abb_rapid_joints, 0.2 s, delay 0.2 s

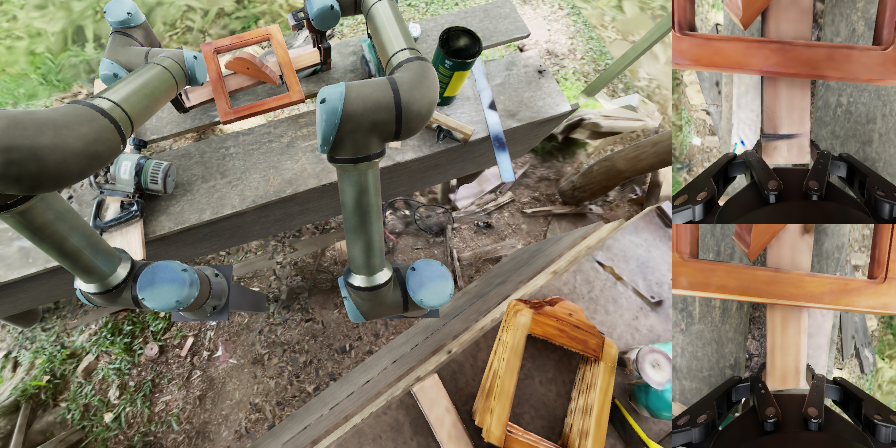R joints 99 -43 56 -103 -90 79, 757 -42 106, 0 0 -100, 93 37 0, 63. L joints 85 -70 102 -122 -90 -116, 585 392 97, 0 0 -100, -93 -37 0, 74. Camera -75 -76 984, 28 -1 -96, -1 -100 1
T_ROB_R: MoveAbsJ [99.4,-43.0,55.6,-102.6,-90.4,78.5], vmax, fine, tool0;
T_ROB_R: g_MoveTo 63.0;
T_ROB_L: MoveAbsJ [85.2,-70.4,102.0,-122.4,-90.0,-115.7], vmax, fine, tool0;
T_ROB_L: g_MoveTo 74.4;

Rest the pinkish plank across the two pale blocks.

T_ROB_R: MoveAbsJ [100.0,-39.9,50.3,-100.3,-90.4,80.3], vmax, fine, tool0;
T_ROB_R: g_MoveTo 22.5;
T_ROB_L: MoveAbsJ [86.7,-67.3,97.6,-121.1,-90.0,-113.1], vmax, fine, tool0;
T_ROB_L: g_MoveTo 34.5;
